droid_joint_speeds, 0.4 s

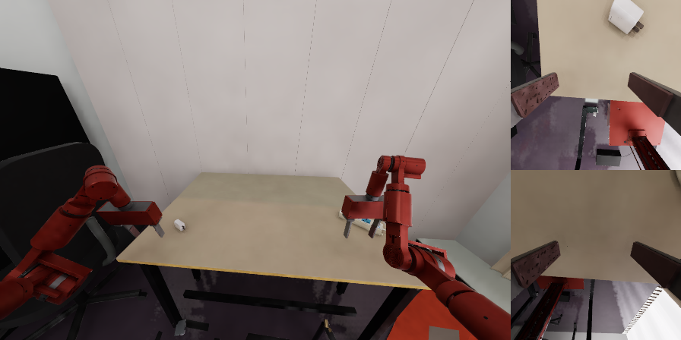R joints 165 -83 -76 -64 -19 141 -25, 513 -416 80, -5 0 -100, 1 -100 0, 94. L joints -139 -65 120 -111 -47 126 -45, 512 424 87, 21 0 -98, 0 -100 0, 94. Torso joints 477. Base. Camera 99 -2 554, 91 0 -42, 0 -100 0

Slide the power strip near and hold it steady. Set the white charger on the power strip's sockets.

[0.00, 0.00, 0.00, 0.00, 0.00, 0.00, 0.00, 0.00, 0.00, 0.00, 0.00, 0.00, 0.00, 0.00, 0.00, 0.01, 0.000, 0.049, -0.013, 0.043]
